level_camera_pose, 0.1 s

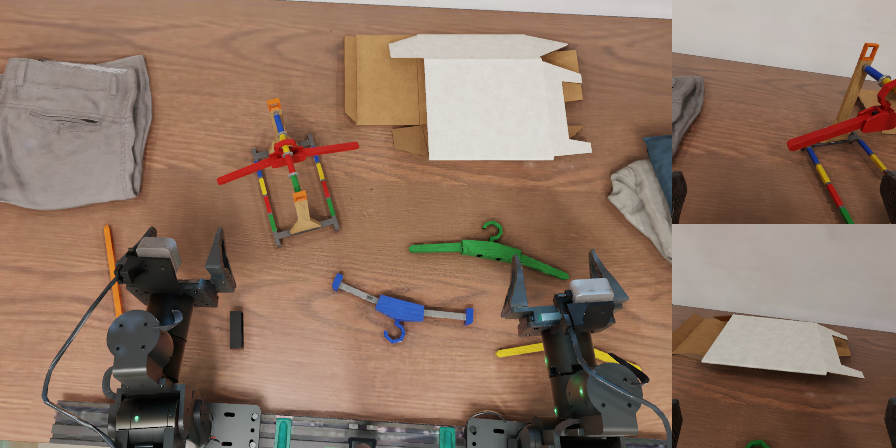R 279 725 173, -3 7 100, 99 -9 4, 94. L -206 753 214, 7 20 98, 99 -14 -4, 94. Camera 921, 0 96 30, 100 0 0
R570681293497507600599491504094 L449688304507520598599486496094

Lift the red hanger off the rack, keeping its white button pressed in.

L456685308535527589593496464054
